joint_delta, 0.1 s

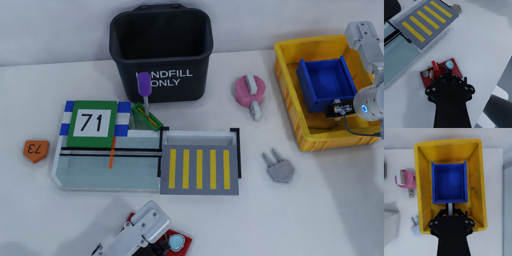R joints 72 40 -76 -56 94 54 -18, 636 -324 54, 45 4 -89, 7 -100 -1, 10. L joints -54 51 84 -118 -71 34 21, 389 24 33, 46 -54 -71, -76 -65 0, 2. Camera 203 -19 744, 51 -2 -86, -4 -100 0

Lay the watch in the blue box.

R537516505480492542517490 L501529493458486508517498
